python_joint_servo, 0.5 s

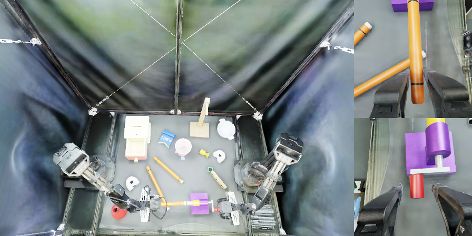R joints 62 -18 54 -54 44 97, -196 -233 109, -5 65 -76, 100 6 -2, 39. L joints -37 1 32 47 33 -75, -177 84 109, 3 -63 -77, -100 -5 0, 19. Camera -228 11 1225, 45 -1 -89, 2 -100 3
right.servo_j([1.091, -0.308, 0.935, -0.946, 0.760, 1.699])
right.gripper.move(0.039)
left.servo_j([-0.641, 0.012, 0.558, 0.818, 0.573, -1.308])
left.gripper.move(0.019)

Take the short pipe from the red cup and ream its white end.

right.servo_j([1.074, -0.287, 0.935, -0.957, 0.742, 1.707])
right.gripper.move(0.040)
left.servo_j([-0.620, 0.038, 0.525, 0.798, 0.567, -1.275])
left.gripper.move(0.000)
